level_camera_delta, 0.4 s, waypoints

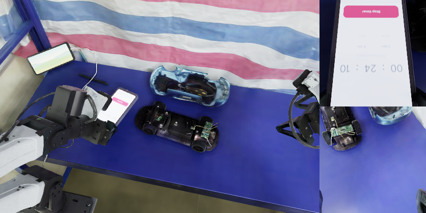R 326 501 341, -48 78 41, 67 2 74, 98. L -161 637 400, 34 76 56, 88 -4 -48, 78. Camera 698, 1 81 59, 100 -1 0

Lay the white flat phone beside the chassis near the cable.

R500500500500500500501 L478547500498487506459
